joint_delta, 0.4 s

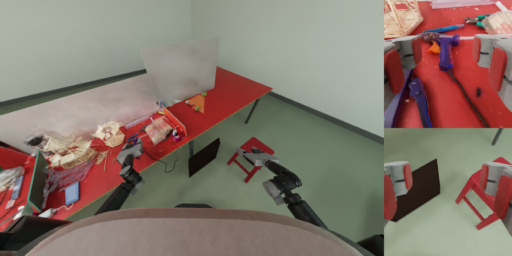R joints -108 92 -112 109 -28 -48 -154, 538 -407 60, 75 0 -67, -1 -100 -2, 106. L joints -84 -112 95 -75 86 38 -81, 584 498 71, 75 42 -52, 49 -87 0, 83. Torso joints 131. Base. Camera 81 1 808, 67 2 -74, 1 -100 -1

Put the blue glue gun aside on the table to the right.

L461562516586482499423472 B500500500
